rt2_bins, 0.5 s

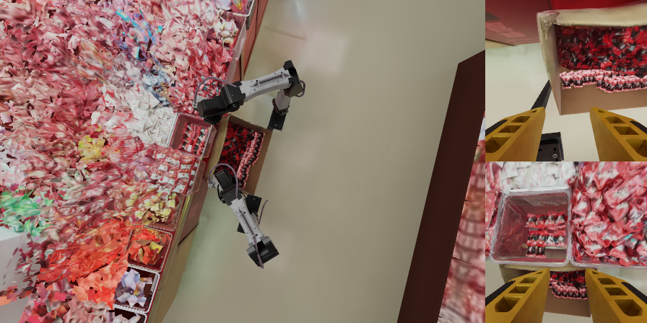R 319 -112 232, 47 8 -88, 2 -100 -8, 40. L 150 175 73, 15 -7 -99, -8 -100 6, 50. Camera 95 114 1182, 2 -7 -100, -96 -29 0

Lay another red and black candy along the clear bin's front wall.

0 119 84 135 126 128 127 148 111 112 86 133 140 127 121
